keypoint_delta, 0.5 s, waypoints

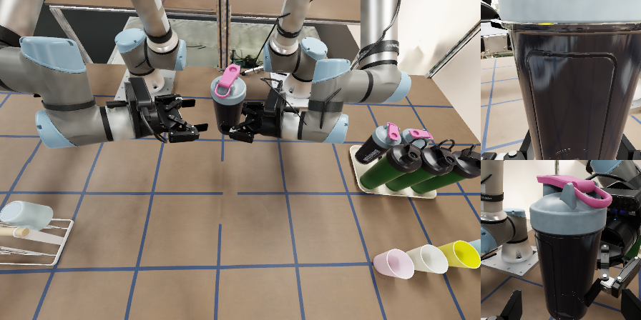R -77 415 378, 87 26 43, 44 0 -90, 88. L -11 467 412, -91 27 30, 31 -1 95, 69. Camera 709, 5 86 50, 100 -6 0

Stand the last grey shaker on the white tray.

R500500500500500500500500500 L595485445471501428511500502
